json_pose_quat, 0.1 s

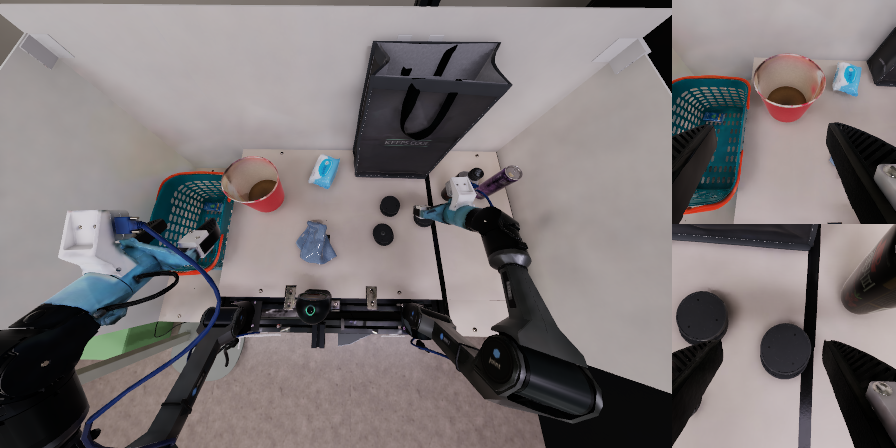R 341 -347 103, 49 4 -87, 6 -100 -1, 87. L 212 284 320, 76 -2 -65, 0 -100 4, 94. Camera 110 -25 690, 28 0 -96, 1 -100 0
{"right": {"position": [0.341, -0.347, 0.103], "rotation": [0.015, -0.966, -0.030, -0.256], "gripper": 0.087}, "left": {"position": [0.212, 0.284, 0.320], "rotation": [0.016, 0.908, 0.010, 0.419], "gripper": 0.094}}

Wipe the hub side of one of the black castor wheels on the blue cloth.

{"right": {"position": [0.346, -0.354, 0.090], "rotation": [0.014, -0.968, -0.025, -0.251], "gripper": 0.086}}
